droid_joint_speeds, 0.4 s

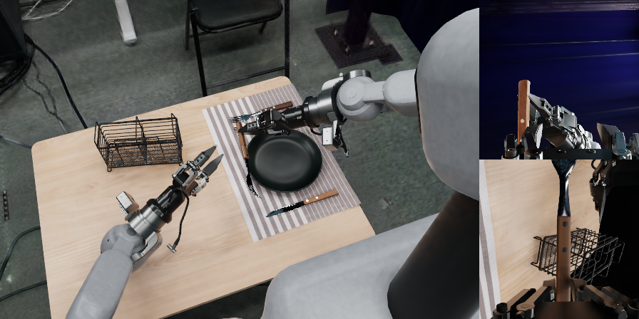R joints 26 42 -89 94 -32 11 5, 548 -7 172, 38 76 -52, -5 58 81, 15. L joints 37 -45 27 -73 -116 34 58, 488 77 204, 37 -88 30, -17 26 95, 61. Camera -46 204 1036, 51 -17 -84, -33 -94 -1

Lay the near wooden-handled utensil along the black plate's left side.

[0.13, 0.64, 0.02, -0.43, 0.30, 0.30, -1.04, 1.00, -0.13, 0.12, 0.20, -0.04, -0.13, -0.05, 0.06, 0.00]
